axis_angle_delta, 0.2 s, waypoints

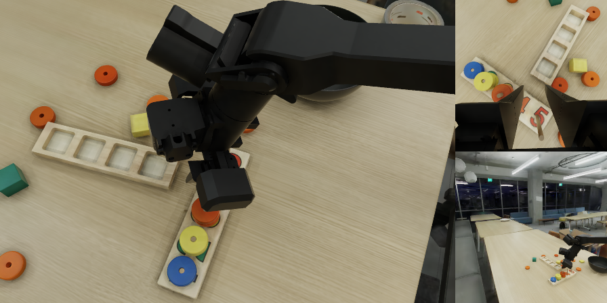R 531 -94 52, 42 16 -89, 35 -93 0, 37. Camera 456 129 549, 4 -44 -89, -100 -9 -1

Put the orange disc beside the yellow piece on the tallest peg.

position: 0.5 -0.9 -0.3; rotation: 0.01 0.00 -1.00 6.8; gripper: 3.8
